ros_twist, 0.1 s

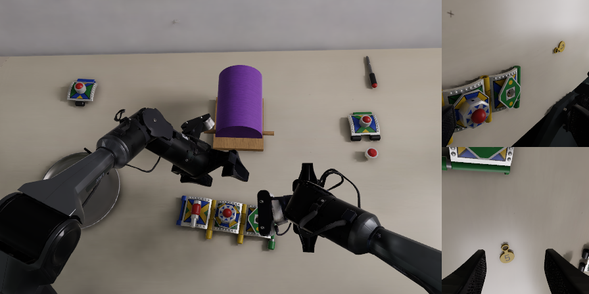R 223 -156 131, 27 -18 -95, 96 -2 28, 51. L 286 13 137, -14 -64 -75, -13 -74 66, 98. Camera 10 -1 872, 43 3 -90, 1 -100 -3

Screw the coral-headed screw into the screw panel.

right_twist: {linear: {x: 0.052, y: -0.059, z: 0.002}, angular: {x: 0.21, y: 0.01, z: -0.67}}
right_gripper: {position: 0.051}
left_twist: {linear: {x: 0.000, y: 0.000, z: 0.000}, angular: {x: 0.00, y: 0.00, z: 0.00}}
left_gripper: {position: 0.100}
